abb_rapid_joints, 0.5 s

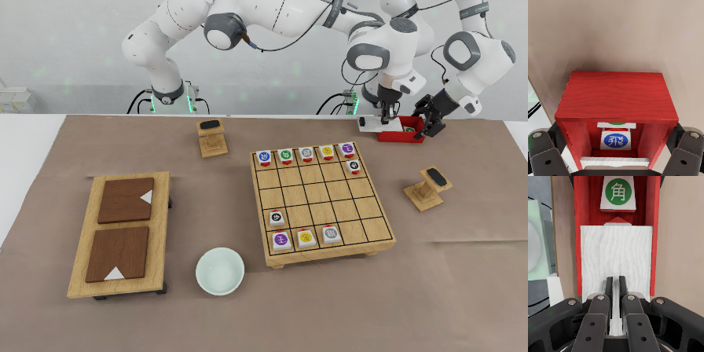R joints 61 49 18 -61 -12 118 -11, 229 366 66, -1 17 -98, 100 -2 -1, 8. L joints 4 -41 31 -172 -2 122 -59, 231 473 28, -1 -43 -90, 100 -1 0, 81. Camera 1052 -54 873, -59 1 -81, 0 100 2
T_ROB_R: MoveAbsJ [60.7,48.8,17.8,-61.2,-11.8,117.7,-11.0], vmax, fine, tool0;
T_ROB_R: g_MoveTo 8.5;
T_ROB_L: MoveAbsJ [3.9,-40.7,31.4,-171.7,-1.9,121.9,-58.8], vmax, fine, tool0;
T_ROB_L: g_MoveTo 81.0;

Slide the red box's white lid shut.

T_ROB_R: MoveAbsJ [57.6,39.6,18.7,-73.8,-10.5,120.9,-11.3], vmax, fine, tool0;
T_ROB_R: g_MoveTo 8.0;
T_ROB_L: g_MoveTo 41.4;
